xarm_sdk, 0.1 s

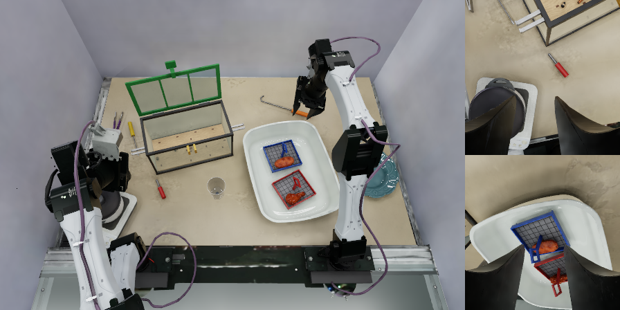R 448 -215 160, 22 14 -96, -19 -97 -18, 47. L 198 328 223, 71 -12 -70, -19 -98 -2, 45. Camera -150 22 976, 47 0 -88, -1 -100 0
right.set_servo_cartesian([448.3, -214.6, 160.2, -169.5, -11.1, -12.9])
right.set_gripper_position(451)
left.set_servo_cartesian([197.6, 327.6, 222.8, -178.7, -45.8, -11.8])
left.set_gripper_position(431)

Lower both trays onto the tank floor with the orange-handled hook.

right.set_servo_cartesian([478.7, -220.9, 166.9, -162.6, -9.1, -36.3])
right.set_gripper_position(453)
left.set_servo_cartesian([196.6, 327.5, 220.8, -178.6, -45.7, -11.8])
left.set_gripper_position(436)
